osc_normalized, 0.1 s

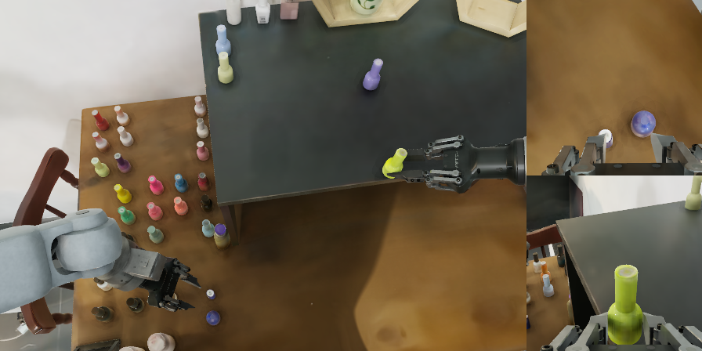R 400 -288 348, 31 82 -47, 93 -36 -1, 29. L 271 100 114, -17 -42 -89, -92 38 0, 39. Camera 114 -19 995, 42 -6 -91, -14 -99 0

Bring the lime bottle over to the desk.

[-0.079, 0.050, 0.001, -0.005, 0.002, 0.050, 1.00, -0.021, -0.004, 0.006, 0.030, -0.007, -0.111, 0.21]
